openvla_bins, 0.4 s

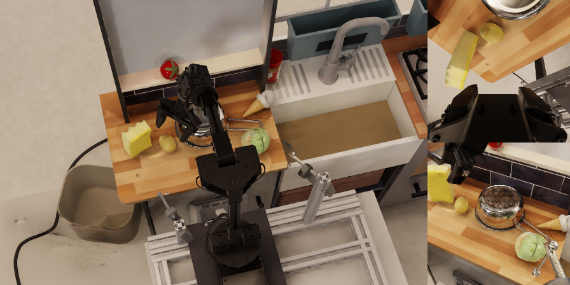R -85 -29 1358, -34 66 67, 85 52 -8, 49. Camera 1360, 0 -43 -90

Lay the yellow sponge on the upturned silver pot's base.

113 111 139 110 130 167 255
